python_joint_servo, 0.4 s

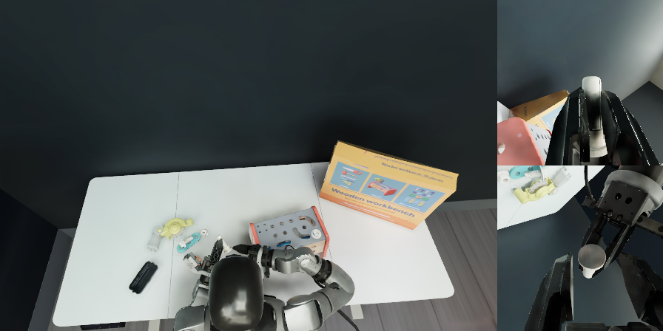R joints -34 -48 18 -46 -65 -41 26, 196 34 228, 30 91 -30, -72 42 55, 42. L joints 20 14 -12 -43 -79 6 -20, 230 70 244, 79 -37 49, -56 -8 83, 12. Camera -96 -23 1140, 56 -1 -83, -5 -100 -2
right.servo_j([-0.594, -0.838, 0.314, -0.809, -1.134, -0.718, 0.447])
right.gripper.move(0.042)
left.servo_j([0.344, 0.241, -0.206, -0.744, -1.376, 0.108, -0.345])
left.gripper.move(0.012)

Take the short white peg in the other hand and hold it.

right.servo_j([-0.640, -0.783, 0.374, -0.763, -1.184, -0.728, 0.454])
right.gripper.move(0.038)
left.gripper.move(0.000)
